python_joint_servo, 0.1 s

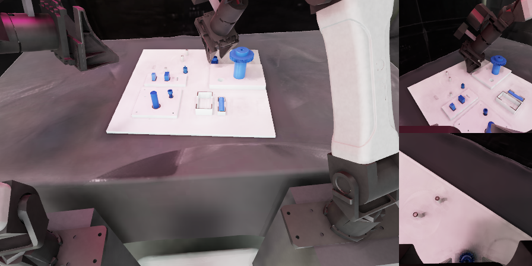R joints 15 126 97 -25 -7 -10, 504 -105 28, 53 26 -81, 45 -89 1, 42. L joints 6 71 41 1 54 23, 330 156 157, 59 -75 -28, -78 -62 1, 73. Camera -137 -2 393, 68 -5 -73, -10 -99 -3
right.servo_j([0.260, 2.193, 1.686, -0.439, -0.114, -0.177])
right.gripper.move(0.042)
left.servo_j([0.106, 1.233, 0.709, 0.018, 0.944, 0.407])
left.gripper.move(0.073)

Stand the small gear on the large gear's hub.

right.servo_j([0.260, 2.202, 1.687, -0.436, -0.113, -0.166])
left.gripper.move(0.074)
